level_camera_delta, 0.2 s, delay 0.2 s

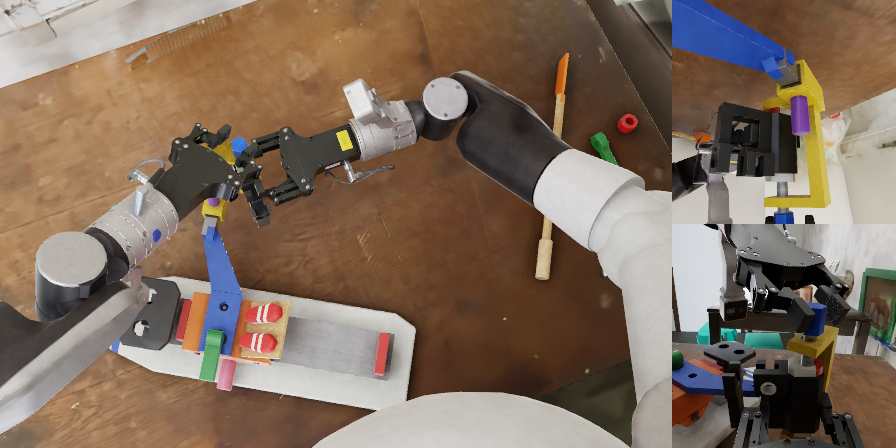R -101 841 310, -93 -3 -36, -36 -6 93, 46. L -117 750 313, 47 50 73, -82 -5 57, 30. Camera 979, 0 96 28, 100 0 0

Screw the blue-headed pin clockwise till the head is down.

R500500500500500500455 L505500496500476500499
